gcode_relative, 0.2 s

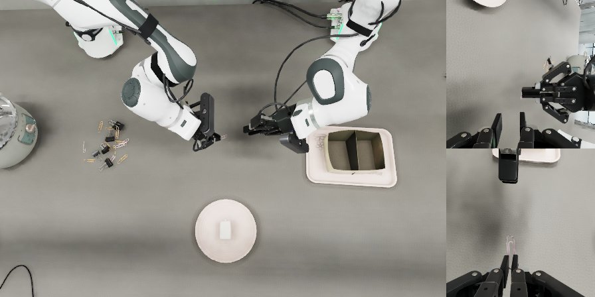R 472 -24 128, 0 53 -85, 100 2 1, 8. L 466 85 172, -2 -81 -59, 1 -59 81, 27. Camera 835 42 1035, -34 -4 -94, -1 100 -4

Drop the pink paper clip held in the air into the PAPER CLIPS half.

T1 G91 G1 X0.7 Y5.7 Z0.0 A0.3 B0.1 C0.0 S0.4
T2 G91 G1 X0.1 Y-4.9 Z-3.4 A0.0 B0.0 C0.0 S25.6
